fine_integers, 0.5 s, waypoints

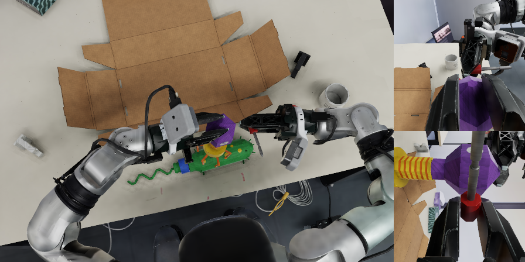R 266 -103 219, 21 98 0, 1 0 100, 14. L 264 -51 262, 5 -97 -22, -100 -5 -2, 21. Camera 76 37 933, 27 -6 -96, -23 -97 0
26622,-10341,21948,2376,21137,21129,1358,26448,-5143,26244,14005,-13567,11423,2091

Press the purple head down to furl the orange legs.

26629,-10342,21943,2357,21149,21128,0,26426,-4942,23960,14453,-13578,11038,2037
